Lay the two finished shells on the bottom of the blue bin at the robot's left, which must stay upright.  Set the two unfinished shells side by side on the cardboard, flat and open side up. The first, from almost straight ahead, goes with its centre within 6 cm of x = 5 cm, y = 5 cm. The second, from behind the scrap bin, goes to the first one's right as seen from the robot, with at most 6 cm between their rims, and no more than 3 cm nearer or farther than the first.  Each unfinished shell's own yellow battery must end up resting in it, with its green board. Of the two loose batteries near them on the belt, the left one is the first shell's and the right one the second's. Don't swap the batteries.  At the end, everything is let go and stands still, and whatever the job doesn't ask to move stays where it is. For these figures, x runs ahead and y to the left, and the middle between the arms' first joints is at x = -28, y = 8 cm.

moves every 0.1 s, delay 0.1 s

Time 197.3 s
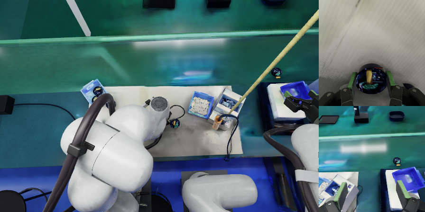C571 R632686325496556583600502503090e570640175 L496779316499600501579500561060e467620260

L499500499500500500509
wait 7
L500490500
L500481500
L500465500500500500519
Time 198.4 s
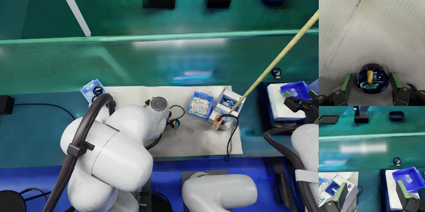C571 R632686325496556583600502503090e570640175 L496779316500600501579500561073e466619258

L500450499499500500519
L498437498499499500515
L497429498500499500505
L496433497
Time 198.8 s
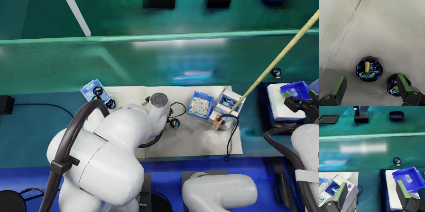C571 R632686325496556583600502503090e570640175 L497769317500600500580500561091e461616252

L494440496
L493454495
L492466495500498502500
L491479496500498502500
